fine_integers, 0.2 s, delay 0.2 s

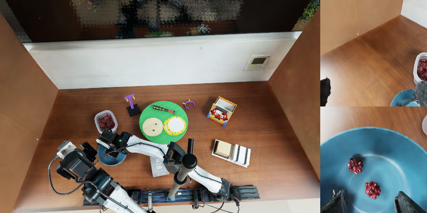R 239 320 80, 19 46 -87, 93 -38 0, 46. L 128 397 340, 57 69 -45, 77 -64 1, 90. Camera -106 41 1012, 55 0 -83, -3 -100 -2
23911,31982,7954,-23130,-15540,-6187,4565,12803,39701,33966,-21279,-10017,-13197,9003

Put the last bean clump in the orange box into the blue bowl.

31627,24454,14896,-25643,-12195,-6730,4646,12799,39689,33957,-21279,-10020,-13180,9024
